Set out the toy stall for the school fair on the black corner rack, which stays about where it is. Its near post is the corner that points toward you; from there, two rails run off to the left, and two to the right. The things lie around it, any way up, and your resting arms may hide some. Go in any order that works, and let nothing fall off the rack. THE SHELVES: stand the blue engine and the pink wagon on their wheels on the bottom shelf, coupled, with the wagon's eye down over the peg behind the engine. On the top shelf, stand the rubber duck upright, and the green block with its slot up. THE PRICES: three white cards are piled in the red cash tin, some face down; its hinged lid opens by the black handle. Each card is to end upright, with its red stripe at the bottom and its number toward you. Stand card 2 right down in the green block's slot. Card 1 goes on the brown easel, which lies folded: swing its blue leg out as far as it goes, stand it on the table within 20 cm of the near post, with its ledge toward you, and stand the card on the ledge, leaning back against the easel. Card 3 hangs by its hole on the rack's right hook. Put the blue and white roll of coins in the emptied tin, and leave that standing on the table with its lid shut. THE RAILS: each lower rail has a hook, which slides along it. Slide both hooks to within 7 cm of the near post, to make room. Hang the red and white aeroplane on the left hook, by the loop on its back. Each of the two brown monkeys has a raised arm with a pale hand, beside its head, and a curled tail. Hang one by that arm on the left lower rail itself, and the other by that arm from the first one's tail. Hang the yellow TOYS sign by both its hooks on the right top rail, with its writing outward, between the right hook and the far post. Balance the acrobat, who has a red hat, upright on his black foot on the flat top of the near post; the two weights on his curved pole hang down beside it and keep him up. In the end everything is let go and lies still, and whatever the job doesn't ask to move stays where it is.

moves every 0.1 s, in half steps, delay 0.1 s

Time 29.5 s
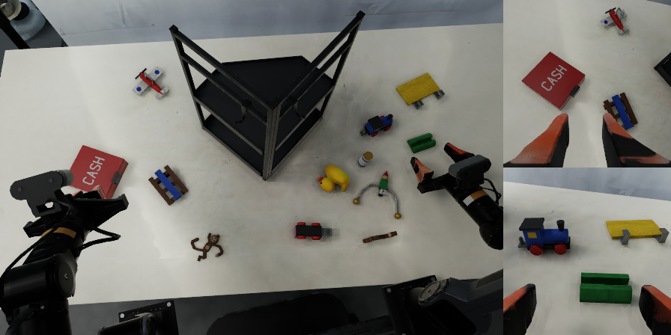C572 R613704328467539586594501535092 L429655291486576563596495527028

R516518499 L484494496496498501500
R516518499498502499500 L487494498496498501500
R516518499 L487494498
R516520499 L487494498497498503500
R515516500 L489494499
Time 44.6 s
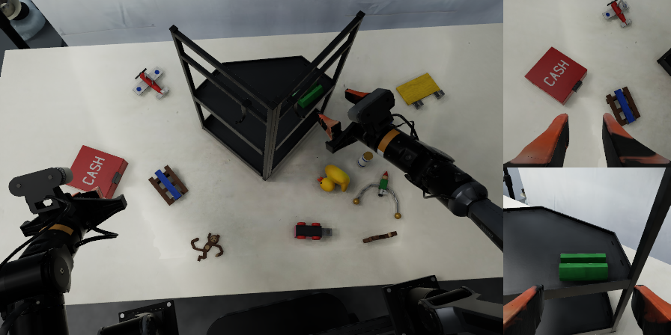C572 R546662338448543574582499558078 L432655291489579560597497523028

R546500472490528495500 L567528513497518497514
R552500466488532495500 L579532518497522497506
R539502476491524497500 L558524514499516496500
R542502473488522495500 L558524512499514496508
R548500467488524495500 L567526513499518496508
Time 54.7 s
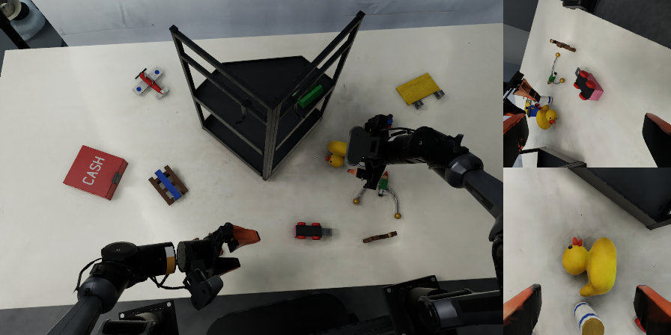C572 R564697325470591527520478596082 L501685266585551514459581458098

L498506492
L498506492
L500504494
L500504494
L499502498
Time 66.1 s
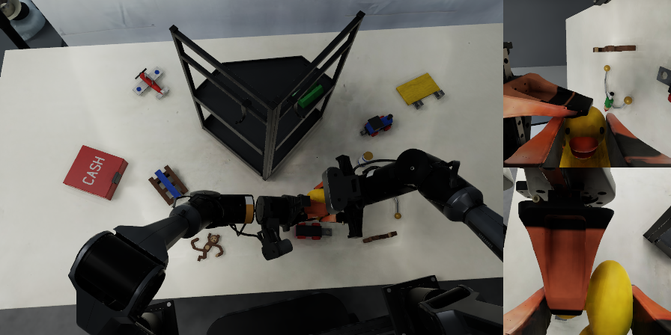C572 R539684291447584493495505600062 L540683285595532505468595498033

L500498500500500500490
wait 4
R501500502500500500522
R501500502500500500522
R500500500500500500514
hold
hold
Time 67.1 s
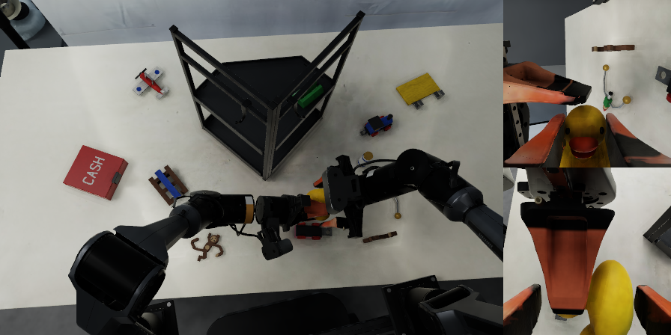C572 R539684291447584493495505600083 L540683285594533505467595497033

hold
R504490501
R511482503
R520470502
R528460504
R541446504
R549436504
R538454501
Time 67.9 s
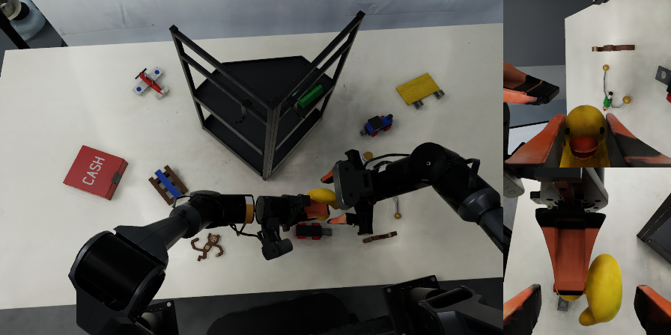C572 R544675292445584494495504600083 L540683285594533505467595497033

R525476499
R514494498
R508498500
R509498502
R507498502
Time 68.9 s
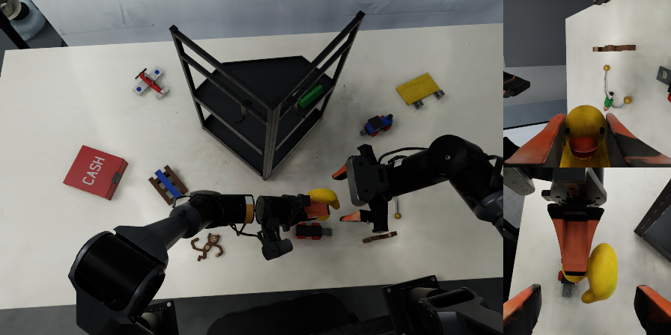C572 R547671291447584493494505600083 L540683285595532505468595497033

hold
R510502520507514496500 L479486508490490495490
R522502539512530490500 L457472515480480489490
R531504555517542487500 L439464518468470484490
R535508562519548486500 L428464526464464484490
R535512562519550488500 L427464528463464482490
R535514561519550488500 L426466526463464482490
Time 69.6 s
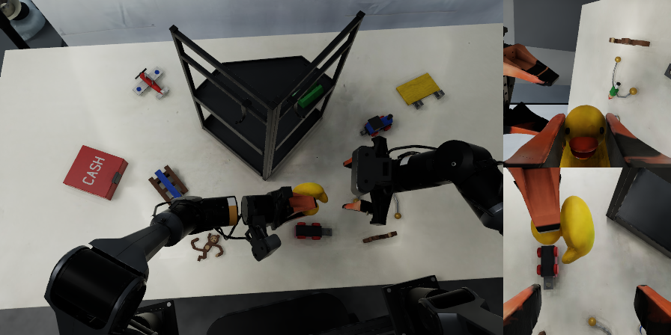C572 R552671300454588513519495598083 L531675288595525516478595478033

R532518559522548489500 L426466526463464482490
R530520558522546489500 L426468524463462480490
R526526559523546493500 L426470524465462479490
R524530560524546495500 L426472524464464477490
R524536560524546497500 L427474528466464477490
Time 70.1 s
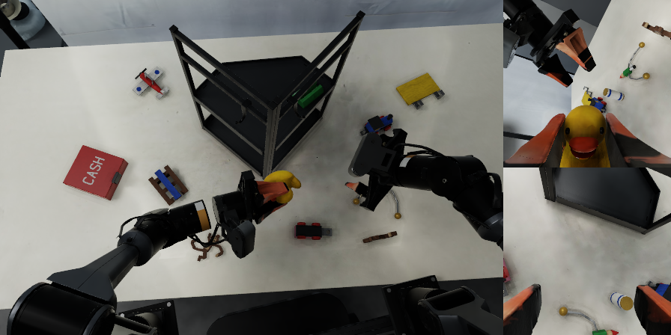C572 R559676311469587538550481585083 L518666293592518534499589455033

R525540562525546499500 L425474529466464477490
R529546562524542503500 L427476534467464474490
R529546562523540508500 L428476538467466472490
R529544560521534515500 L432476552466468470490
R530542560520530519500 L437474561467470468490
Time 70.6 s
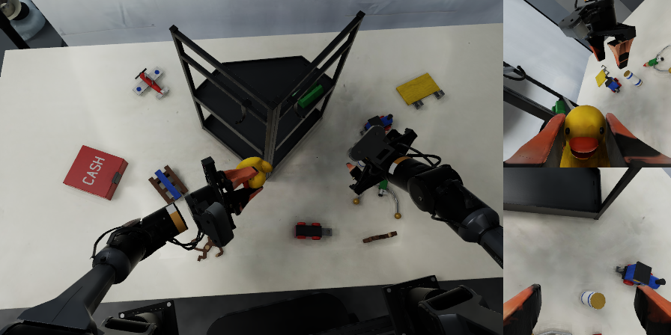C572 R566684323483580558573470561083 L504660300585512551525577441033

R520528540515516514500 L457482546476478476490
R524526537511514517500 L462480555480482475490
R528526538510512518500 L462478568479482473490
R524524530505508517500 L471486557483486478490
R512518519503502516500 L475494543485488484490
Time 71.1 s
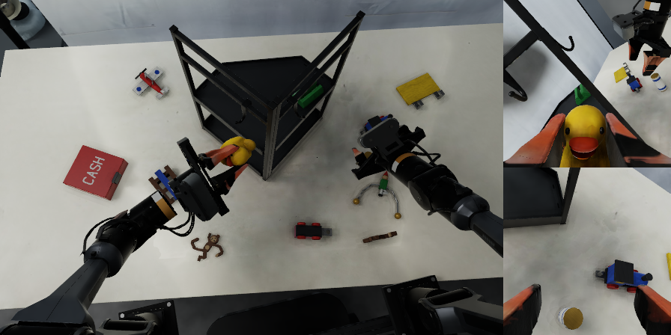C572 R573689332484573567584474548083 L498654311580506560544563436033

R517520522500502521500 L476496553482488480490
R533526532500506529500 L474490573477484471490
R527522527500504527500 L474494568480486475490
R532520530498502530500 L480498573477486471490
R541518534496500535500 L488502577474486468490
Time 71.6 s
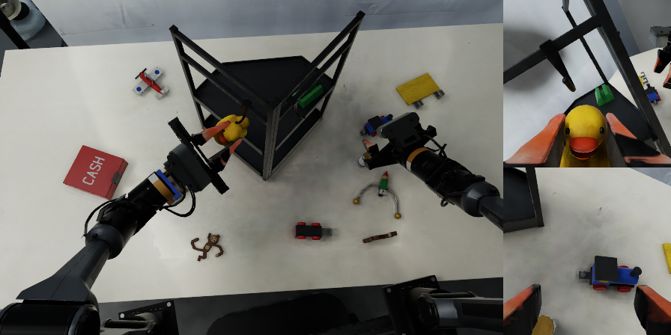C572 R581693337478570568589487543083 L495650321576500565557549434033

R533516526495500531500 L490504564477488473490
R510510512496498520500 L501512565473488473490
R492506502499494511500 L510518568471490471490
R485504500500494506500 L508522556475492478490
R487502500501496504500 L509528552475490480490
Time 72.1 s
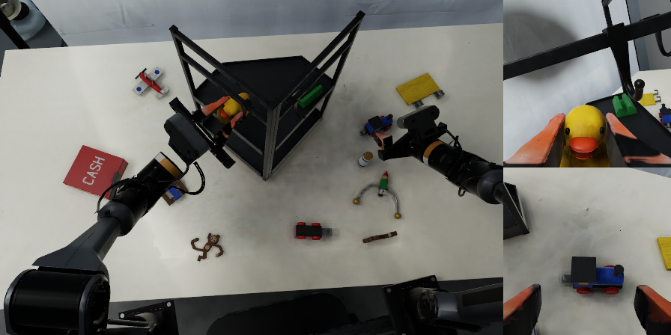C572 R586695340471569567591499541083 L496649334571496570568526432033

R489502499 L512530547476490482490
R489504497 L513532544476492484490
R489504499 L510528541477492486490
R491502498 L508526535480492489490
R495502497 L509524529483494493490
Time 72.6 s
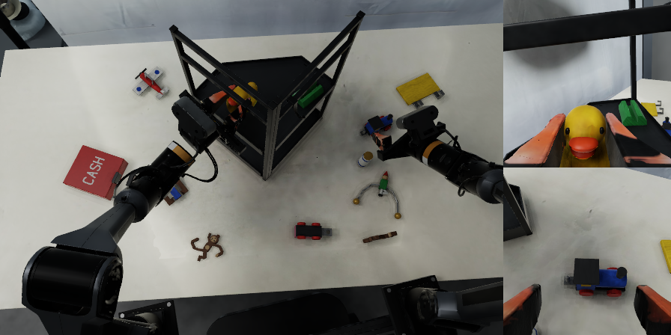C572 R585695340469568567591499543083 L499652341568497573573511433033

R497502497 L507524525486494494490
R497502497 L507522523486494496490
L507522523486494496490
L505522524486496496490
L504522520489496497490
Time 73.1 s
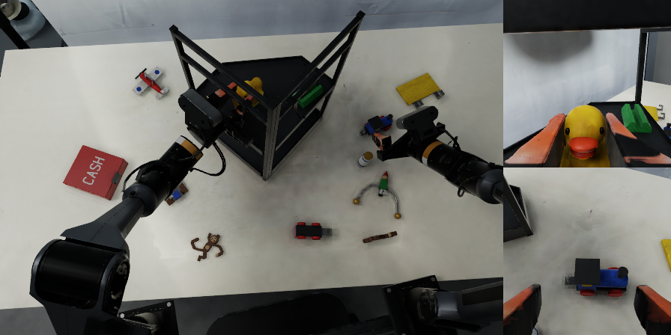C572 R585695340469568567591500542083 L502653344566499575575505434033

L500522515491496498490
L499520511492496500490
L498518509494498500490
L496516507494498500490
L496516507494498500490
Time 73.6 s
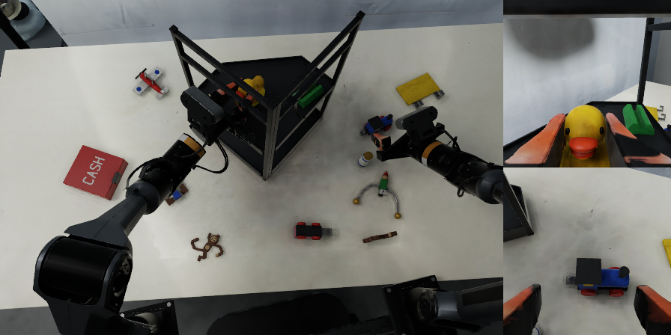C572 R585695340469568567591500542083 L502653345566500575575503434033

L496516507
L497514505
L497510503
L499504502
hold
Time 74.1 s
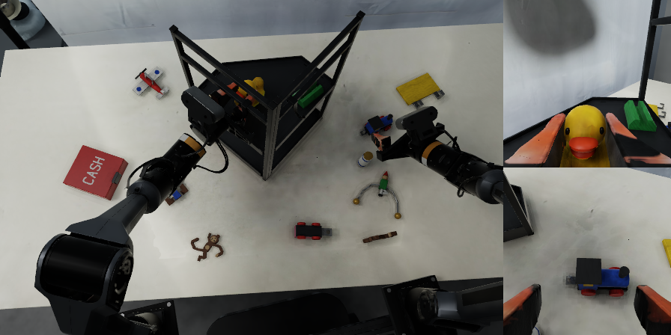C572 R585695340469568567591500542083 L502655346565502576576501435033

hold
hold
hold
R500500500500500500462 L500506500
R501500502500500500462 L501510502
R500500500500500500477 L500516500
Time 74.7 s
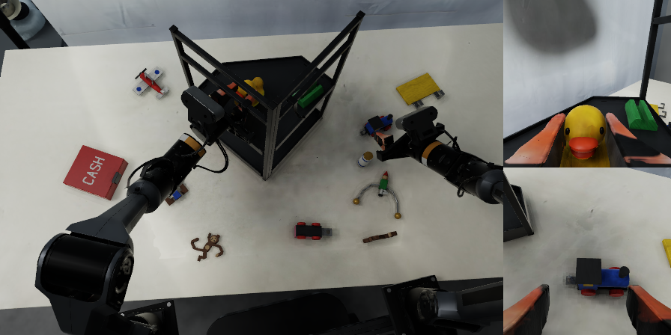C572 R585695340469568567591500542050 L502656346565503576576501435033

L502514499
L501510498
L501506496
L503504495
L502502493
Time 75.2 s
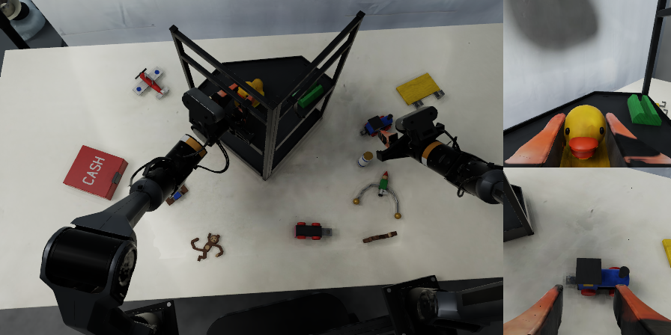C572 R585695340469568567591500542046 L502658347565502576576500435033

L502502493
L502502493
L502502493
L503502495
L501502496
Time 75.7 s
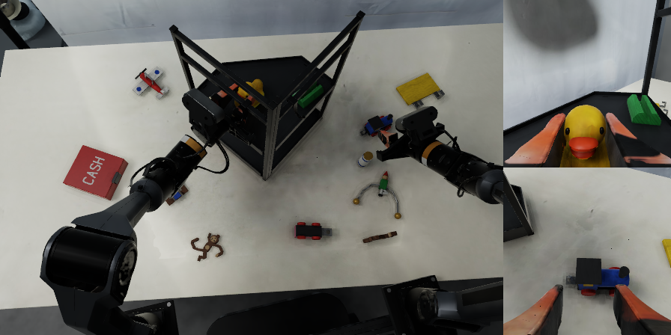C572 R585695340469568567591500542046 L502658346565502576576501435033

hold
hold
hold
hold
L500500500500500500524
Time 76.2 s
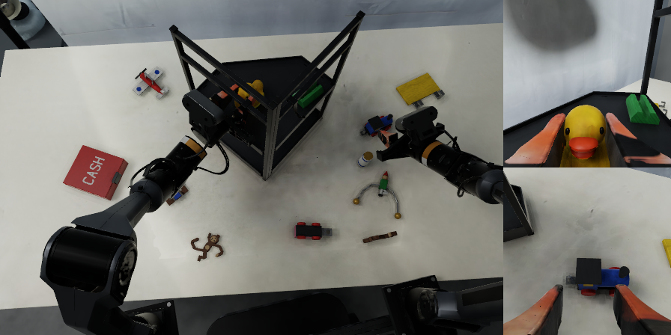C572 R585695340469568567591500542046 L502659346565502576576501435033

L500500500500500500524
L500502500500500500515
hold
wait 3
L494502493
L485502486
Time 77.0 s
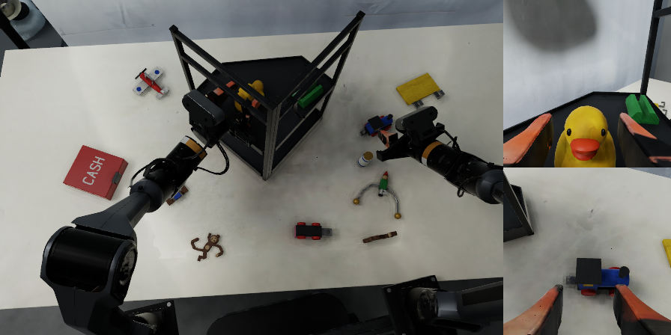C572 R585695340469568567591500542046 L502659346565501576576501435055

L476500476
L470494469
L475486478
L477482480
L478484482
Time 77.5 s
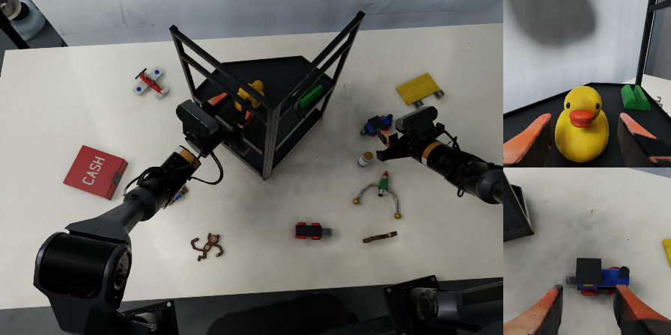C572 R585695340469568567591500542046 L498661341565503576576500435055

L477486480
L480486483
L483486484
L485486484
L483488484
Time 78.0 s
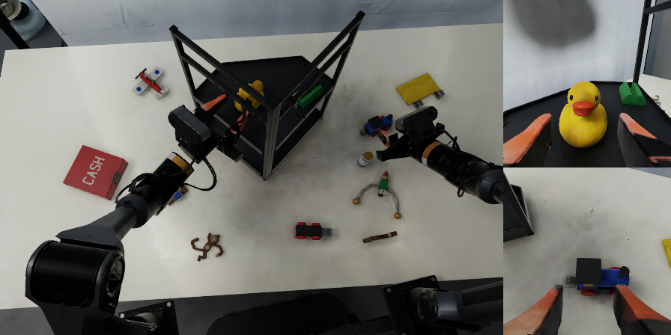C572 R585695340469568567591500542046 L495660337565502576576500434055

L483488486
L489488491
L492486494
L495486497
L495488497
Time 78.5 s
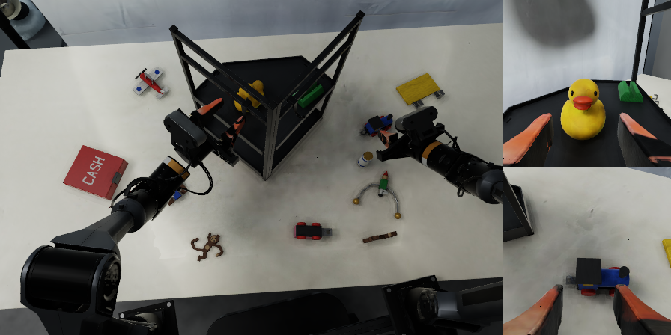C572 R585695340469568567591500542046 L494660336566502575575500434055

L493488498
L493488498
L496490499
L498494501
hold
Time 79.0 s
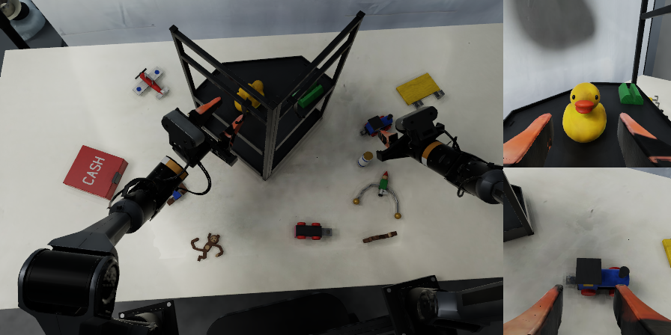C572 R585695340469568567591500542046 L493659336566501576576501434055

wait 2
R494514514
R489526526498498501500
R490524528
R490520530
R490516528
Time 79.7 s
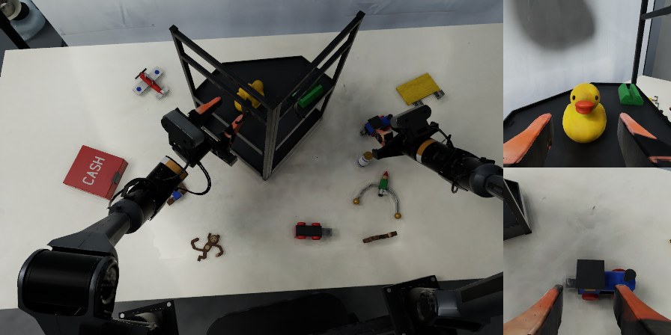C572 R583700343468569565590501543046 L493659336566501576575501434055

R490516528
R493514525
R496508520
R495506518
R495506518
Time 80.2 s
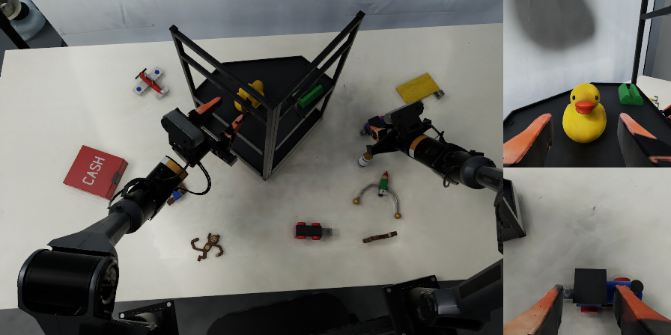C572 R582703346468569565590501543046 L493659336566501576575501434055

R495508518
R495510518
R496506516
R497502511
R498498509
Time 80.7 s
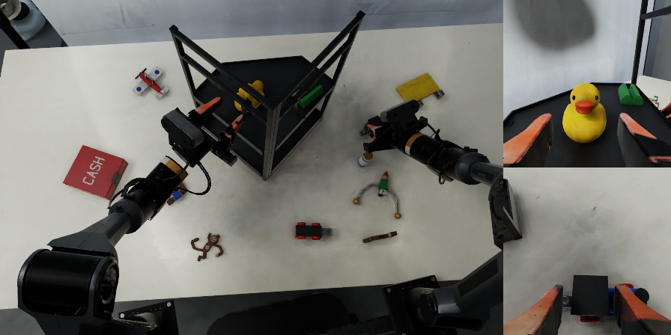C572 R581705348468569565590501543046 L493659336566501575575501434055

R500498506
R500498506
R500498506
R500498506
R499498504
hold
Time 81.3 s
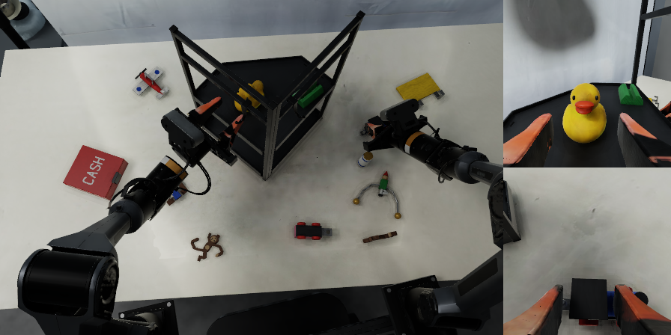C572 R581704349469569566590500543046 L493659336566501576575501434055

hold
hold
R500500500500500500477
R500500500500500500477
R500500500500500500489
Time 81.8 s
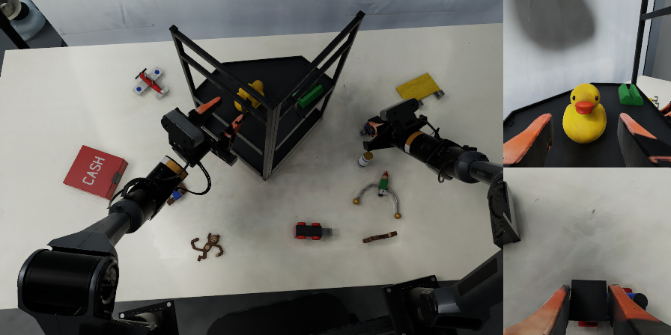C572 R581704349468569566590500543030 L493659336566501576575501434055

R500500500500500500493
R500500500500500500493
R500500500500500500493
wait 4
R500486500 L480498489490488503500
R500470500 L459498481481476506500
R500446500 L441502472473468506500
R500426500 L432512468466464506500
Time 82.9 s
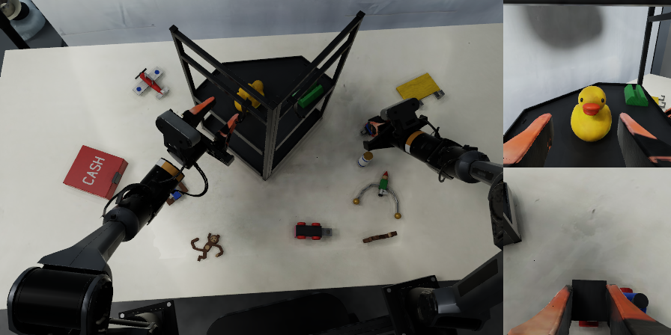C572 R581702349468569565591502542030 L488656334558507582582500442055

R471434494505494503490 L437518465468466505500
R443452484507488504490 L441520463470468505500
R435472480507486504504 L453520468474474504500
R427482474509484508500 L455518468476478503500
R423484473509484510490 L457518467476478503500
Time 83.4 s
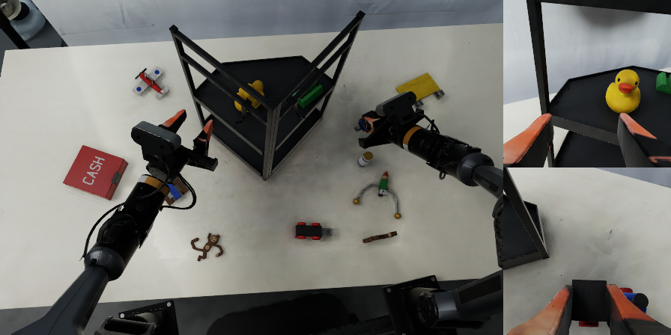C572 R572694347462567564587502549030 L475656328538523590592495462055

R416482471512484511490 L454518464476478503500
R440482480509488508504 L469518474482484501500
R440480480511490507500 L469520472480486504500
R433480478511488509490 L463518467478484504500
R419482474514486511490 L453516460476482503500
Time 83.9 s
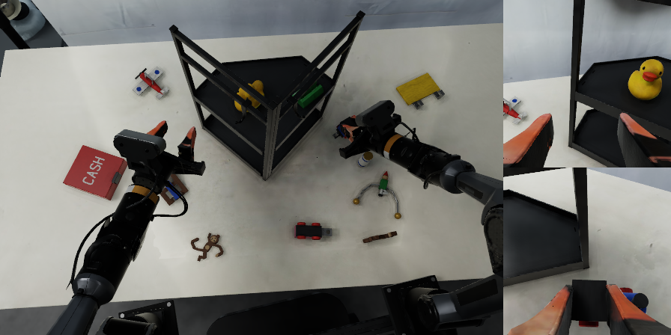C572 R558694342453562563582504556030 L466656323525534590597493476055

R440482482511488509504 L467512472482486503500
R440484487513488509500 L465508473484486501500
R432488489513488509490 L455504470482484501500
R421492488515486508490 L445502462478480502500
R417494494516486510504 L436502454474478504500
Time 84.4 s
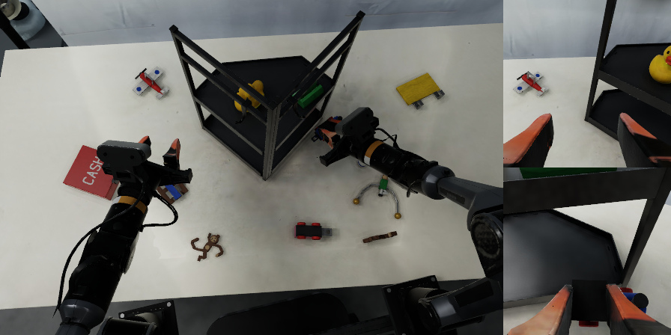C572 R543692339444554563576504564030 L458657317514546588599492489055

R419494501516488510500 L433504449471476502500
R435490507515490508490 L444506454475482501500
R438490510515492508490 L444504452475482501500
R437492513517492509504 L441502449473482502500
R445494512515492508500 L448502451475482501500
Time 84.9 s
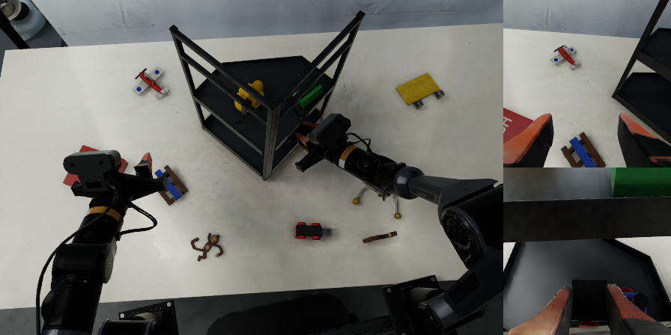C572 R529694339438547562571502570030 L444656307500560580599492506055

R463492509512494507490 L447502447473482502500
R483488505507498504490 L448502447473482502500
R493486506505500503504 L449500448475484501500
R497486505 L469502466484490501500
R497486505505500503490 L477504471485494500500
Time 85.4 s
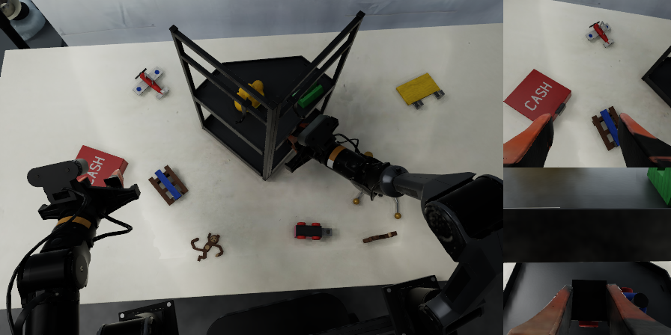C572 R524694340435544562569501572030 L432655298489571569598495521055

R499488504 L480502475487494500500
R499488504503500503504 L479500473487494500500
R499490502 L482500476489494499500
R498492501502500501490 L488502481489496499500
R498494501 L489502484491496498500
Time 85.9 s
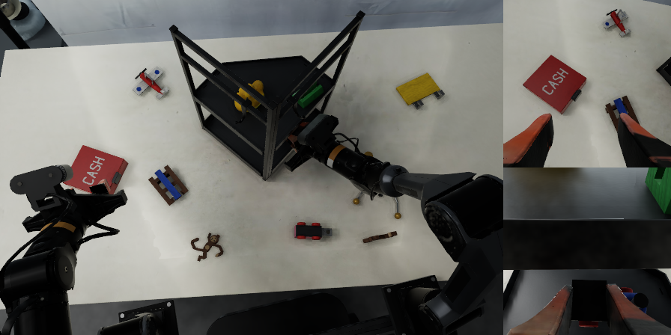C572 R524694340435543563569500572030 L428655293485576564596496527055

R500496500501500502504 L492502486491498498500
L490502486492498500500
R500498500500500500490 L492502486492498500500
L495504489494498500500
R500500500500500500504 L498504494
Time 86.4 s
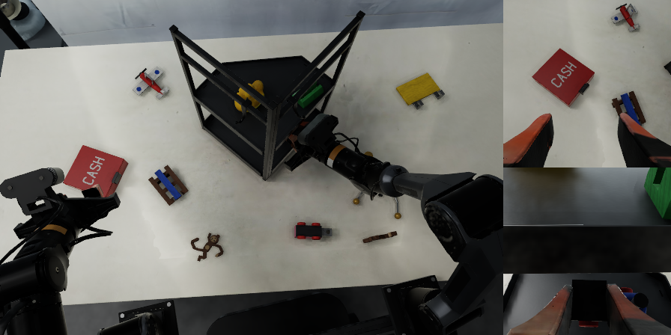C572 R524693340435542563569500572030 L426654291484578560595497530055

L499504496
R500500500500500500490 L499504498
L499504498
R500500500500500500504 L499504498
hold
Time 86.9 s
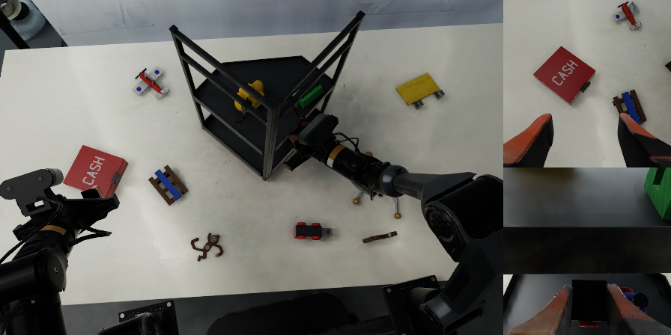C572 R524693340435542563569500572030 L426654290483578560595497530055

R500500500500500500490
hold
R500500500500500500504
R500508500
R502516501500500500490
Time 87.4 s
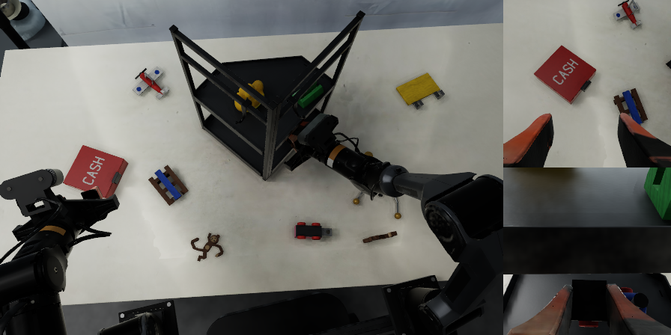C572 R524693340435542563569500572030 L426654290483579560595498530055

R501522502
R503530503500500500504
R505526503
R505524503499502498490
R505524503
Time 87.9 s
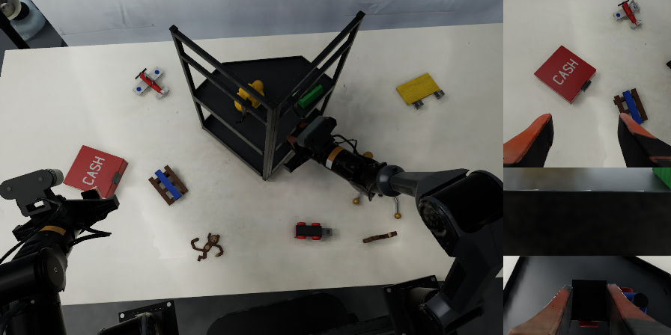C572 R523696340434541563569500572030 L426654290483579560595498530055

R505524503499502498504
R502526501
R502526499500500500490
R502524499
R502518501500500500504
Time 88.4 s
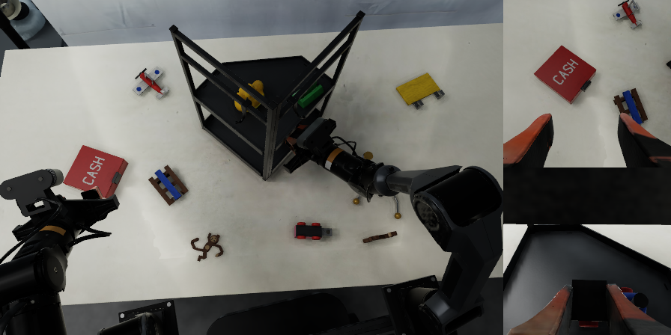C572 R523699341434541563569500572030 L426654290483579560595498530055

R502514501
R504512501498500499490
R504510501
R504510501499500498504
R504510501
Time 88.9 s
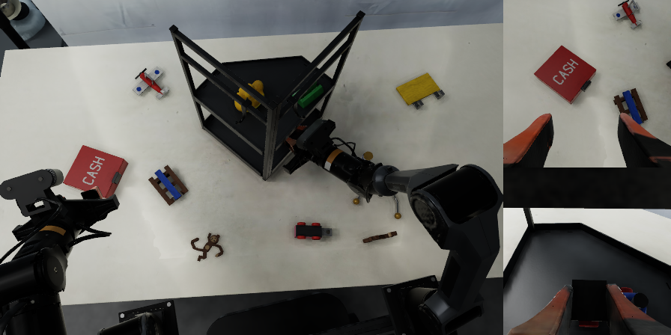C572 R523699340434541563569500572030 L426654290483579560595498530055

R504510501499502498490
R502506501
R502502501500500500504
hold
R500500500500500500490
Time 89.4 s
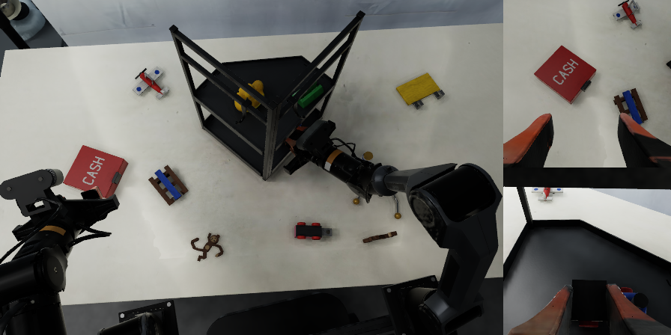C572 R524701341435542563570500572030 L426654290483579560595498530055

hold
R498500499500500500504
R498500499500500500516
R498500499500500500515
R498500499500500500510
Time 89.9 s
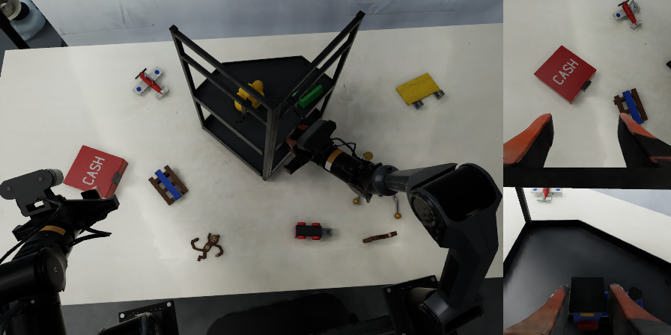C572 R524700341435541563570500572044 L426654290483579560595498530055

hold
hold
hold
R508498491
R516494485
R524490476
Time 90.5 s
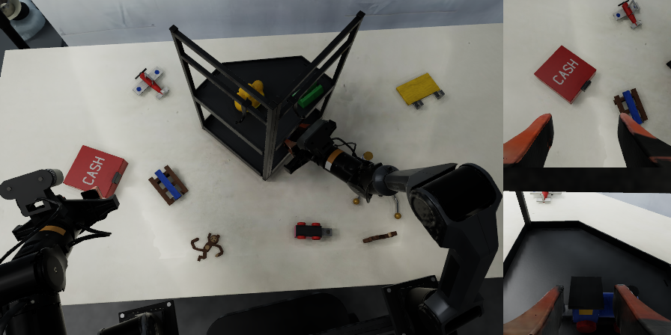C572 R525700340435542563570500572045 L426654290483579560595498530055

R529484471
R525484480
R523486480
R521486479
R521488479
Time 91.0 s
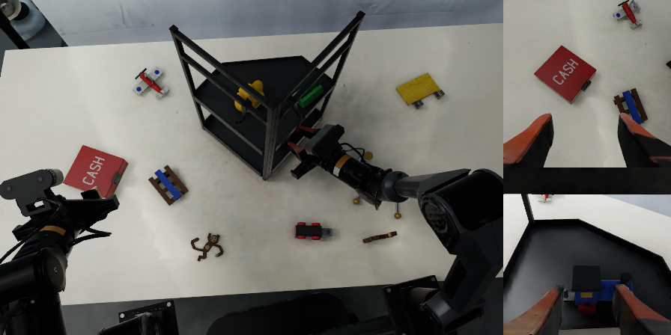C572 R529698336435542564571500571045 L426654290483579560595498530055

R519490480
R518490482
R516490483
R516490483
R516492483
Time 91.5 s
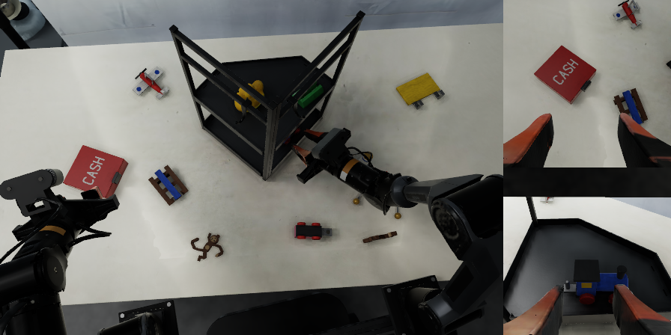C572 R532696333435541564570500571045 L426654290483579560595498530055

R511494488
R508496491
R505496494
R505498494
R505498494
R505498494
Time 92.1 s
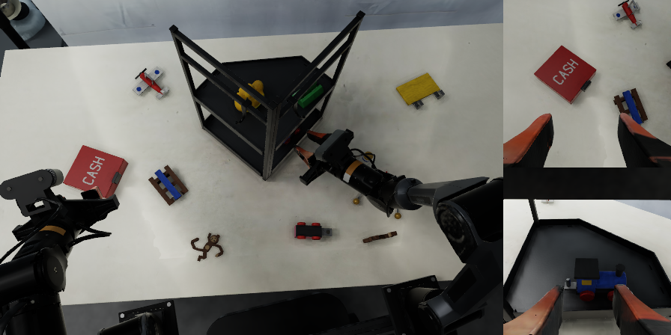C572 R533695333435541564570500571045 L426654290483579560595498530055

R505500494
hold
hold
hold
hold
